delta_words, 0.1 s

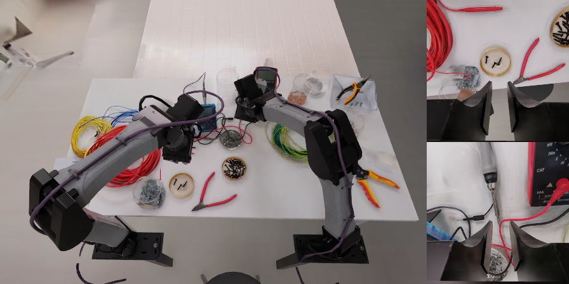R 96 806 563, -5 79 61, 96 20 -17, 26. L -111 697 329, 5 96 29, 99 0 -17, 23. Camera 843, -2 87 49, 100 2 0

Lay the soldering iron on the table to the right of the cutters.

R left 8 up 25 away 20 tipaway 5 tipleft 3 open 1 L close 1
